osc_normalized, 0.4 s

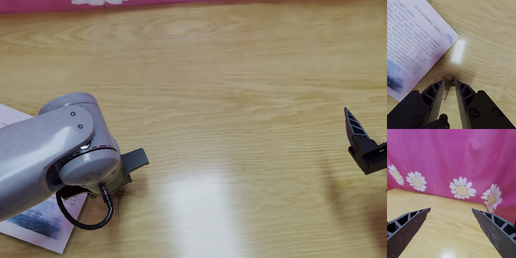R 356 -306 196, 93 25 -26, 26 -97 0, 82. L 307 102 32, 0 0 -100, 32 -95 0, 19. Camera 94 -13 844, 36 -4 -93, -10 -100 0

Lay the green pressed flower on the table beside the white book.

[0.000, 0.000, 0.000, 0.000, 0.000, 0.000, -0.99, -0.013, -0.043, -0.040, 0.005, -0.004, -0.002, 0.59]
